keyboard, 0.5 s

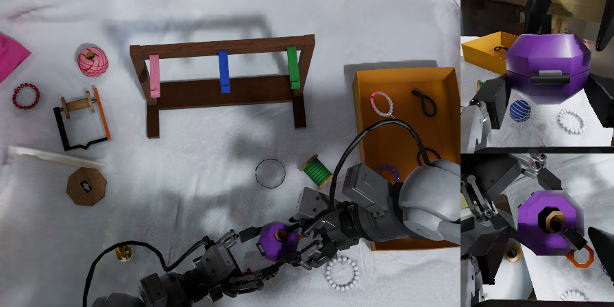R 94 1028 192, -60 80 -3, 30 26 92, 75. L 79 1059 191, 89 11 45, 46 -12 -88, 64. Camera 1229, 0 95 32, 100 0 0

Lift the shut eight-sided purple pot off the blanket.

R> d25 r48 w2 i2 q11 x49 L> f1 s1 x41
